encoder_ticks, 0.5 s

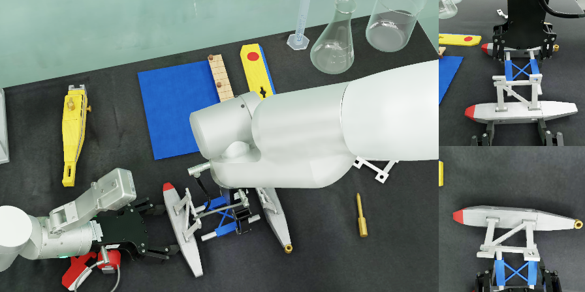R joints 100 5 -131 -70 -127 -41 -47, 450 -44 42, 3 -6 -100, -99 -13 -3, 60. L joints -67 39 105 -68 -52 -13 -40, 451 71 17, 11 -83 -55, -99 -12 0, 65. Camera 98 64 821, 51 -12 -85, -23 -97 0
3181,2102,555,1248,604,1584,1515,60,1288,2497,3245,1279,1452,1896,1596,65

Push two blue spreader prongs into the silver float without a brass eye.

3144,2110,565,1302,599,1628,1505,20,1288,2497,3245,1279,1452,1896,1596,64
